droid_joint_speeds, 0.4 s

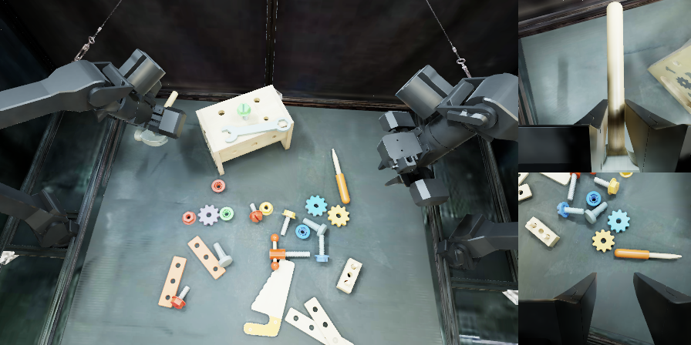R joints -27 71 71 -79 -16 -53, 109 -260 193, -9 33 -94, 97 25 -1, 33. L joints 28 85 67 -52 -11 -27, 252 249 132, 37 -11 -92, -29 -96 0, 12. Camera -182 -18 793, 43 2 -90, 5 -100 0

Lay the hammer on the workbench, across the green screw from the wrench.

[0.00, 0.00, 0.00, 0.00, 0.00, 0.00, 0.61, -0.11, 0.73, 1.09, -0.27, 0.37, 0.89, 1.00]
